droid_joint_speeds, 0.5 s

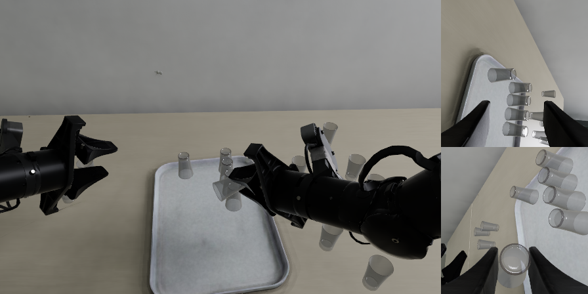R joints 26 106 -32 -27 -45 84, 341 -52 124, 62 67 -40, -4 -48 -87, 25. L joints -4 94 -31 48 -39 -102, 373 176 145, 74 -51 -44, 20 -46 87, 44. Camera 6 -21 462, 78 1 -63, 0 -100 -2

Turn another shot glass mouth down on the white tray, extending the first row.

[0.09, 0.09, -0.10, 0.15, 0.26, -0.77, 0.78, 0.16, 0.02, -0.08, 0.05, 0.31, 0.61, 0.55]
